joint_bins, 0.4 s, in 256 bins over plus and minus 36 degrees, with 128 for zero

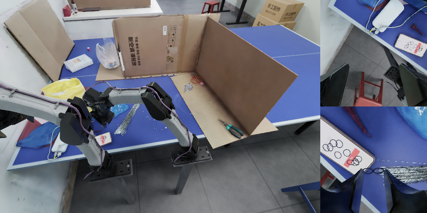R joints 61 125 105 -43 0 11, 241 231 86, 22 40 -89, 77 -63 -9, 35. L joints 79 89 116 -92 23 39, 97 476 330, 45 31 -84, 57 -82 1, 87. Camera -306 14 793, 66 -12 -75, -18 -98 0

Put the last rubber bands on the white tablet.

148 154 168 118 125 103 91 128 128 128 128 128 128 255
